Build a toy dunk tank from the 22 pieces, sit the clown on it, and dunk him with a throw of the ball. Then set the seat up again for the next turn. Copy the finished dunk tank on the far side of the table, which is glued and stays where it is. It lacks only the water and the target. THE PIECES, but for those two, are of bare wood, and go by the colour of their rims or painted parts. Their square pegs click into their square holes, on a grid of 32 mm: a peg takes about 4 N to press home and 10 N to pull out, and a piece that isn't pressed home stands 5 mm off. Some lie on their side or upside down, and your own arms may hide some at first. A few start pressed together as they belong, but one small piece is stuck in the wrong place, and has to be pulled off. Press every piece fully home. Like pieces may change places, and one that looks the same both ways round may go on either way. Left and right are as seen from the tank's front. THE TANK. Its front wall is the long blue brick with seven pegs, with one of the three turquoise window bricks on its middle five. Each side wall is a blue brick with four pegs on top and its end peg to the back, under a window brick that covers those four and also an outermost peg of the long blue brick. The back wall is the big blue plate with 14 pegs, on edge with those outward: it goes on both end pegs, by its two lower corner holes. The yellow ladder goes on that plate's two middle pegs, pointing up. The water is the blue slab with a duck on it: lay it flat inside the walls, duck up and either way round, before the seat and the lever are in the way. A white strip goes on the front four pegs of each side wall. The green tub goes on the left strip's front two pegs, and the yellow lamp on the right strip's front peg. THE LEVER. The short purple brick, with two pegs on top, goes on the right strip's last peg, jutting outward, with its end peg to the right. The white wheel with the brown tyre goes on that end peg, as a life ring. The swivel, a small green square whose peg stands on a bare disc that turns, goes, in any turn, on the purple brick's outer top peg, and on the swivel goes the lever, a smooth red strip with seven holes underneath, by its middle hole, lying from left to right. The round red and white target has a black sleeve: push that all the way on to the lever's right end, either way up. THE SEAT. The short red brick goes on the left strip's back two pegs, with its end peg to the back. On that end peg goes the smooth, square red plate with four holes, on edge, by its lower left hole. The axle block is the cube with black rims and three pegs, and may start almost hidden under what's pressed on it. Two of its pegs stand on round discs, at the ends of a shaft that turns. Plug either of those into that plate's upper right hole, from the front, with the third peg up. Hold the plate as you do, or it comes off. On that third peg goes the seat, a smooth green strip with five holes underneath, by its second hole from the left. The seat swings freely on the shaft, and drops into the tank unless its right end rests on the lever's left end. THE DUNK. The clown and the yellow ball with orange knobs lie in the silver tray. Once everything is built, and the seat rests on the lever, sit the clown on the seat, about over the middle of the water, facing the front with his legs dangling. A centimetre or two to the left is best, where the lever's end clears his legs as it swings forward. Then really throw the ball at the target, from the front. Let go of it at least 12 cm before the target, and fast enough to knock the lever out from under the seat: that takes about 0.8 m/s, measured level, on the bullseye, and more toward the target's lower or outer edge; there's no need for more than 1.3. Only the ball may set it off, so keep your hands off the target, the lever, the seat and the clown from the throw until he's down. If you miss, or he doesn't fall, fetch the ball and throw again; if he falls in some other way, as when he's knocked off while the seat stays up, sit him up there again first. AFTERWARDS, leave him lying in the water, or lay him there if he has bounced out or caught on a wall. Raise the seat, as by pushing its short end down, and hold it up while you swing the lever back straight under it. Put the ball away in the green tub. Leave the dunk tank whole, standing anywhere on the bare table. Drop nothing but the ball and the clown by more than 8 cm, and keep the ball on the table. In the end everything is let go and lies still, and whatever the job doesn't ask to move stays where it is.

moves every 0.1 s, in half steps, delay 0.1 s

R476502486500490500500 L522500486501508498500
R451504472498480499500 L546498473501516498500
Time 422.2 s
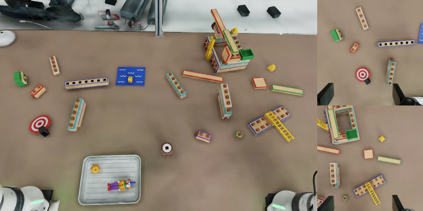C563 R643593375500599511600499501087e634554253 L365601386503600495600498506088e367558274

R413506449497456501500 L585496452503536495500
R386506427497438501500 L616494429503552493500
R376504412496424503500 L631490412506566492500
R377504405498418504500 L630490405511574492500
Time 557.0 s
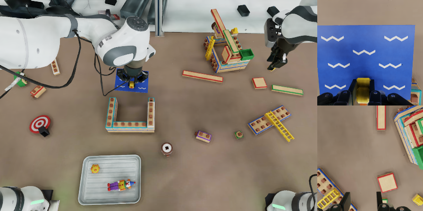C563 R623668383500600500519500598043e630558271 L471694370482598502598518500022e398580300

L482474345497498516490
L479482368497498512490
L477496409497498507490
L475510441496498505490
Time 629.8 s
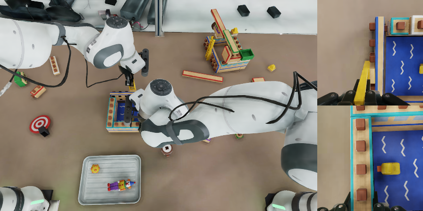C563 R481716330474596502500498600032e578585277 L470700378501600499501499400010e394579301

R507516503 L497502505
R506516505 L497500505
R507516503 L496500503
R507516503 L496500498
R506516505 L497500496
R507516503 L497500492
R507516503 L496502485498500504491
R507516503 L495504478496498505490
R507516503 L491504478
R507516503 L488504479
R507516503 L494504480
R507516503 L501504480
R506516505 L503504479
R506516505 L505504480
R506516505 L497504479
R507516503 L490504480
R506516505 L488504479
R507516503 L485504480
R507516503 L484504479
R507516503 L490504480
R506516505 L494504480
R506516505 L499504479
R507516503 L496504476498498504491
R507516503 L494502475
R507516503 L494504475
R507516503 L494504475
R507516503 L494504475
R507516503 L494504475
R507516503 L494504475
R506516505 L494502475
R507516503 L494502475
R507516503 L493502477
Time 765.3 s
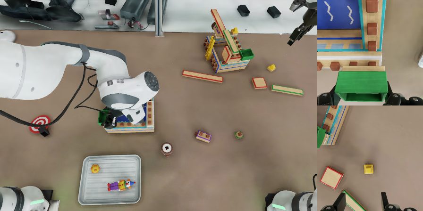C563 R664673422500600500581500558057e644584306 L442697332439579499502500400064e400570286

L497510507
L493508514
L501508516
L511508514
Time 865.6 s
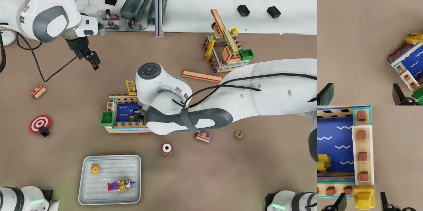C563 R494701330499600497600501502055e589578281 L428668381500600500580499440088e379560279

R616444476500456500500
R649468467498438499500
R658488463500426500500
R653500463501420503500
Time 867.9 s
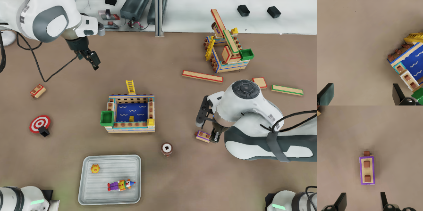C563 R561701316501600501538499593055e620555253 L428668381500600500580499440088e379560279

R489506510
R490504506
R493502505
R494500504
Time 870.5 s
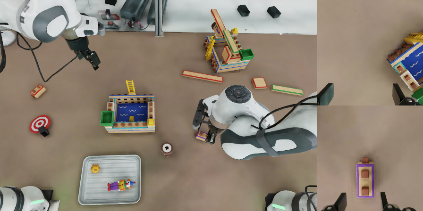C563 R560712318500600500535500594055e615558265 L428668381500600500580499440088e379560279

R501534503
R501524503
R501518503
R499516502
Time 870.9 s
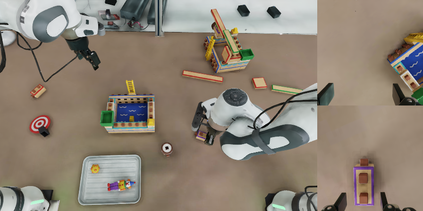C563 R560718318500600499535501594055e613561271 L428668381500600500580499440088e379560279

R500516500
R500518500
R499516497
R499512497
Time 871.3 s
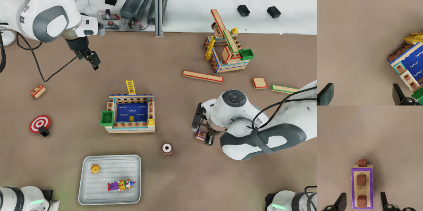C563 R560720318499600499535501594055e612562273 L428668381500600500580499440088e379560279

R498506499
hold
hold
hold
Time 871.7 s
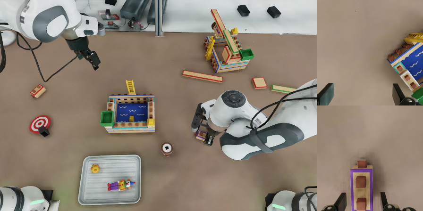C563 R560721318499600499535501594055e612562274 L428668381500600500580499440088e379560279

hold
hold
hold
hold
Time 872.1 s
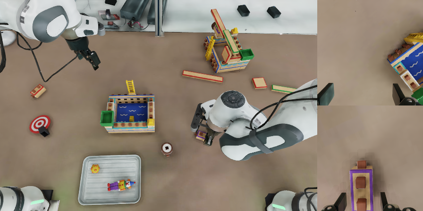C563 R560721318500600499536501593055e611562274 L428668381500600500580499440088e379560279

hold
hold
hold
R501498498500500500460
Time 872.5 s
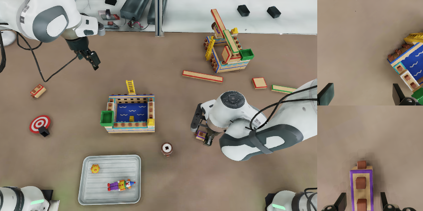C563 R560721318500600499537501593055e611562274 L428668381500600500580499440088e379560279

R501498498500500500460
R501498498500500500460
R501498498500500500463
R501498498500500500468
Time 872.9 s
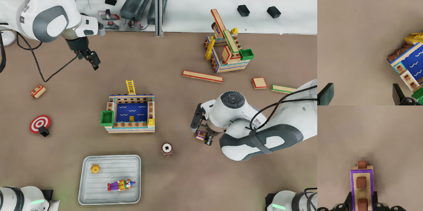C563 R560721318500600499537501593032e611562274 L428668381500600500580499440088e379560279

R501498498500500500468
R501498498500500500468
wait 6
R501472498
R501446498
R481422511500514500490
R463404522498530499490
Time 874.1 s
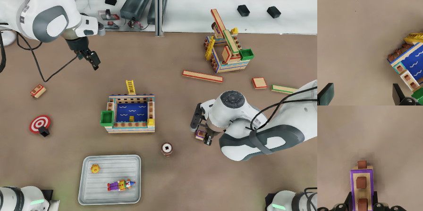C563 R559719318500600500537500593032e612562272 L428668381500600500580499440088e379560279

R443412535498552499490
R425428540498568499490
R420450537497578501490
R419468534495582502490
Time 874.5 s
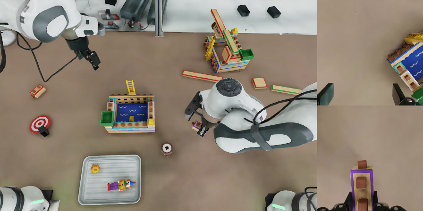C563 R552706324501600502560498580032e614559266 L428668381500600500580499440088e379560279

R422478533493584501490
R425488535493584501490
R427494536493584501490
R429496537493582501490
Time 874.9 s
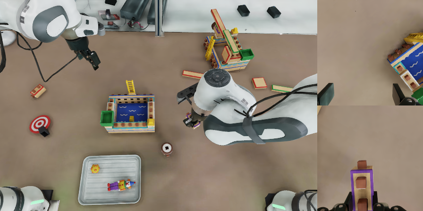C563 R541700328500600503588498547032e612560267 L428668381500600500580499440088e379560279

R429496537493582501490
R431494538493582501490
R431494538493582501490
R432494536493582501490
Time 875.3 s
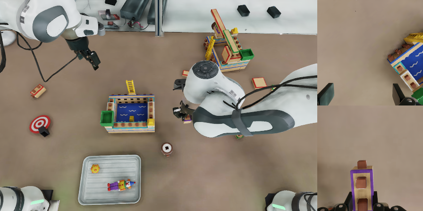C563 R532697333500600503600500505032e608562270 L428668381500600500580499440088e379560279

R432494536494584499490
R432496536494584499490
R430496535494582499490
R429496537493582501490
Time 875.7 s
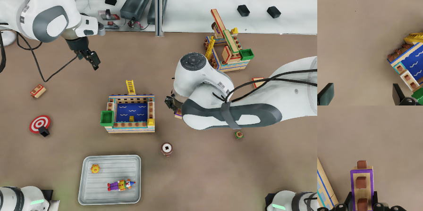C563 R524694338500600503592501461032e604564272 L428668381500600500580499440088e379560279

R428494539493582501490
R428494539493582501490
R424494539493584501490
R420494537493584501490
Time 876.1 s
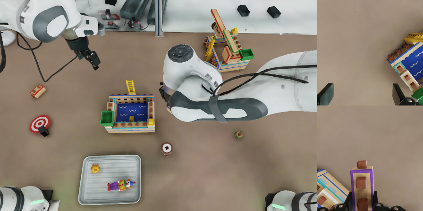C563 R516690343501600504567502426032e599568275 L428668381500600500580499440088e379560279

R412494540493584501490
R407492542492582503490
R403496544492578503490
R402502546492574503490
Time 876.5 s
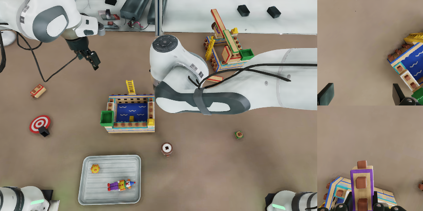C563 R505686348501600504529503404032e592573277 L428668381500600500580499440088e379560279

R423536536493550501490
R441568525493526501490
R463580513491510500490
R474576508491504500490
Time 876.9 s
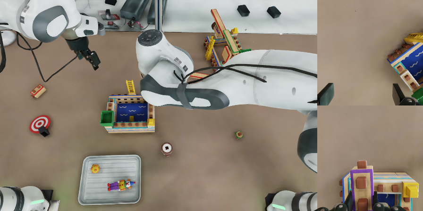C563 R497688353502600503504503400032e585580280 L428668381500600500580499440088e379560279

R478552505494504504490
R479530503496502505490
R481514502496502505490
R482508500494502504490
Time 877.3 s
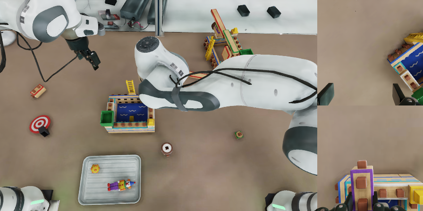C563 R496695354502600502503502400032e583584283 L428668381500600500580499440088e379560279

R485510499494502504490
R486512498495502502490
R488514497495500502490
R488514497495500502490
R488514497495500502490
R488514497495500502490
R488514497495500502490
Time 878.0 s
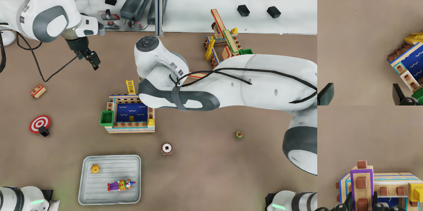C563 R495695354502600502502502400032e583584283 L428668381500600500580499440088e379560279

R489514499
R491510500
R495506502
R496502503
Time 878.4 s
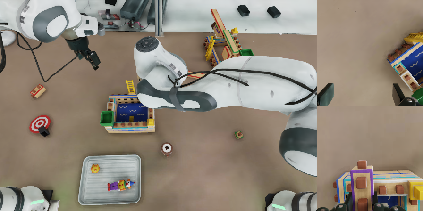C563 R494696354501600501501501400032e582585283 L428668381500600500580499440088e379560279

hold
hold
hold
hold
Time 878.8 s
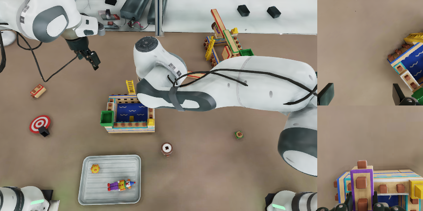C563 R494696354501600501501501400032e581586283 L428668381500600500580499440088e379560279

hold
hold
hold
hold
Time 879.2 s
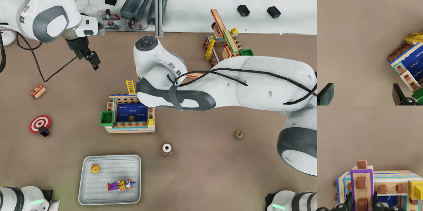C563 R494696354501600500502500400032e581586283 L428668381500600500580499440088e379560279

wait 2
R501506498502504501490
R502510496504506502490
R502510496504506502490
R501508498503506504490
R501506498503506504490
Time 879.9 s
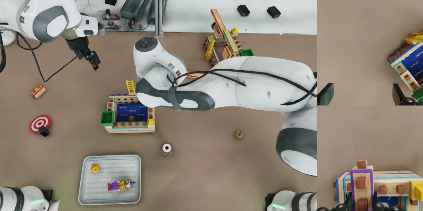C563 R494697354501600500502500400032e581587283 L428668381500600500580499440088e379560279

R501504498503506504490
R502504496504504502490
R502504496
R504504497
R504504497
R504504497504504502490
R504504497504504502490
R504504497504504502490
R504504497504504502490
R503504499504504502490
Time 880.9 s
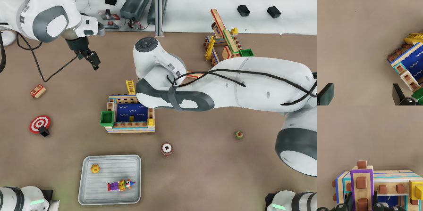C563 R493697354501600500502500400032e581587283 L428668381500600500580499440088e379560279

R505502498
R505498498
R505496498
R505496498
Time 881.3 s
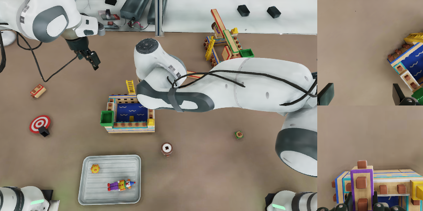C563 R493698354500600501501501400032e581587283 L428668381500600500580499440088e379560279

R505488498
R505480498
R505482498
R505484498
R506488496
R506492496
R506492496
R506492496
R506492496
R506492496
R506492496
R508492497
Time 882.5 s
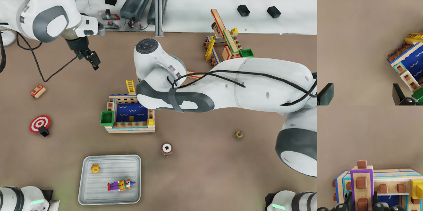C563 R493698354500600501501501400032e581586283 L428668381500600500580499440088e379560279

R507492499
R506494501
R504496502
hold
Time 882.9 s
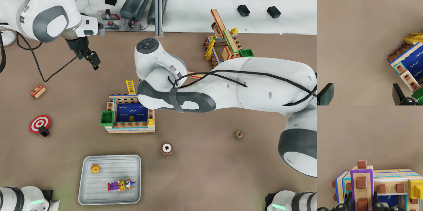C563 R493697354500600501500501400032e581585282 L428668381500600500580499440088e379560279

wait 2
R502504501498500499490
R504510502
R504514502
R504518502
R501516503
R498512504
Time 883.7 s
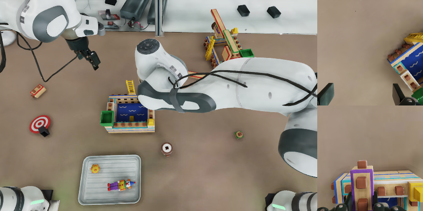C563 R494698353500600501500501400032e581585282 L428668381500600500580499440088e379560279

R496510505
R496510505
R496510505
R496510505
R496510505
R496510505
R496510505
R496510505
R496510505
R496510505
R496508505
R495496506
R495482506
R495482506
R496482505
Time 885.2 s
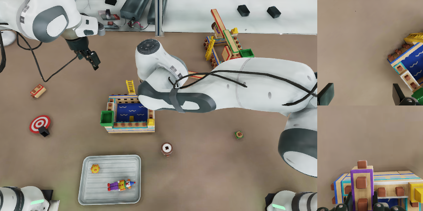C563 R494698354500600501500501400032e581586283 L428668381500600500580499440088e379560279

R496482500
R496482498
R497488496
R498496495
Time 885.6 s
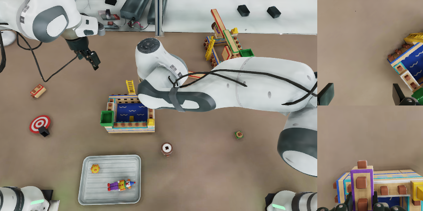C563 R494698354500600501500501400032e581586283 L428668381500600500580499440088e379560279

R498500495
R498504495
R498502495
R500504496
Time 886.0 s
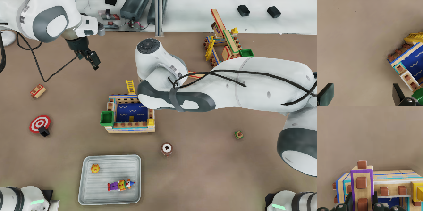C563 R494698354500600501500501400032e581586283 L428668381500600500580499440088e379560279

R499504497
R498504499
R503504493
R510504489
R498504490
R486506491
R496504498
R505504504
R508504506
R511504501
R512506494
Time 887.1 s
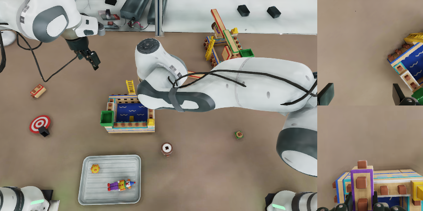C563 R494698355500600501500501400032e581586283 L428668381500600500580499440088e379560279

R511506486
R506508487
R501510489
R500510491
R500510491
R500510491
R500510491
R500510491
R500510491
R500510491
R500510491
R500510491
R500510491
R500510491
R500510491
R500510491
R500510491
R501498494
R500486496
R499482493
R498480490501498498490
R499484493
R501486494
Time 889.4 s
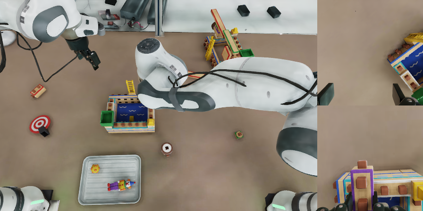C563 R494698354500600501500501400032e581586283 L428668381500600500580499440088e379560279

R502488496
R504490497
R504490497
R504490497
R504490497
R504490497
R504490497
R504490497
R504490497
R504490497
R503490499
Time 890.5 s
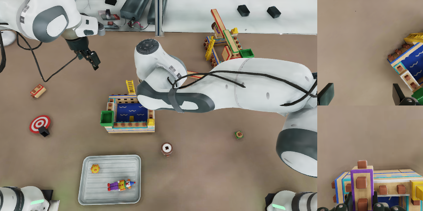C563 R493698354500600501500501400032e581586283 L428668381500600500580499440088e379560279

R504490500
R505492503
R506492505
R508492506
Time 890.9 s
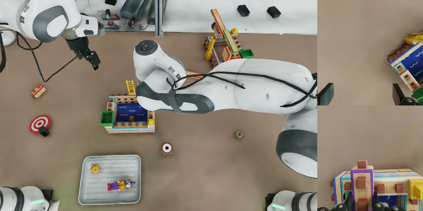C563 R493698353500600501501501400032e581586282 L428668381500600500580499440088e379560279

R508492506
R508484506
R508476506
R508478506
R508482506
R507488508
R507494508
R507494508
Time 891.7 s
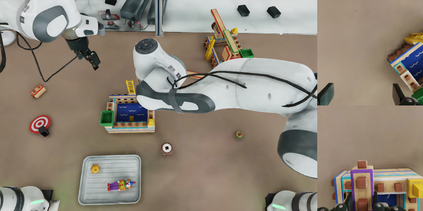C563 R493697353500600501501501400032e581586282 L428668381500600500580499440088e379560279

R508494506
R508494506
R508494506
R508494506
R508494506
R506494505
R505494504
R504494502
R502496501
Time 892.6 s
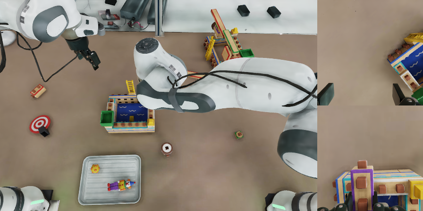C563 R494697354501600501500501400032e581586282 L428668381500600500580499440088e379560279

R502496501
R502496501
R502496501
R502496501
R502496501
R502496501
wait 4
